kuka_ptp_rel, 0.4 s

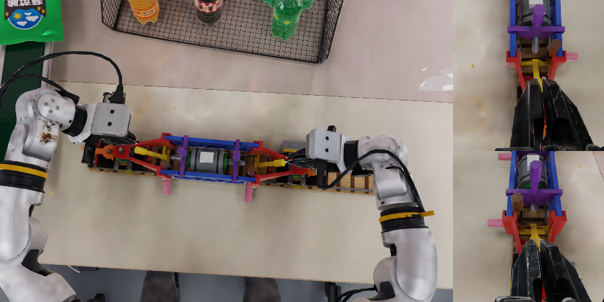R joints -58 -65 50 29 44 -2 80, 323 -145 124, 5 78 -62, 100 -6 1, 3. L joints -86 62 -72 40 -39 2 -88, 341 151 154, -2 -60 -80, -100 6 -2, 2. Camera 139 -29 850, 26 1 -97, 3 -100 0

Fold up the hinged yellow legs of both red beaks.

R: PTP_REL {A1 0.96, A2 1.22, A3 1.31, A4 2.49, A5 -3.47, A6 -2.84, A7 -0.42}
R: GRIP(1.5)
L: PTP_REL {A1 0.78, A2 -0.49, A3 -10.23, A4 0.87, A5 -0.13, A6 -5.11, A7 7.24}
L: GRIP(1.4)
